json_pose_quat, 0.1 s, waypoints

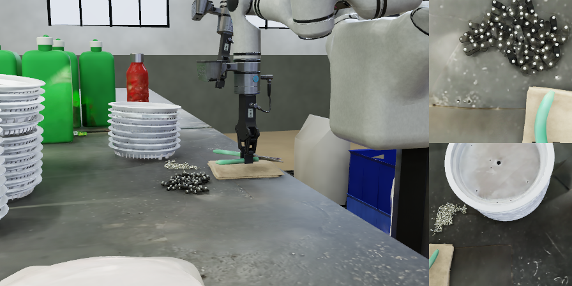R 273 -348 184, 17 13 -98, -4 -99 -14, 25. L 295 -23 43, 0 0 -100, 5 -100 0, 16. Camera 590 927 253, -23 -96 -18, -97 23 0
{"right": {"position": [0.273, -0.348, 0.184], "rotation": [0.066, -0.994, 0.024, -0.083], "gripper": 0.025}, "left": {"position": [0.295, -0.023, 0.043], "rotation": [0.001, 1.000, 0.025, 0.000], "gripper": 0.016}}

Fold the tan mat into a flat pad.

{"right": {"position": [0.274, -0.348, 0.184], "gripper": 0.024}, "left": {"position": [0.294, -0.023, 0.027], "rotation": [0.001, 1.000, 0.024, -0.001], "gripper": 0.000}}
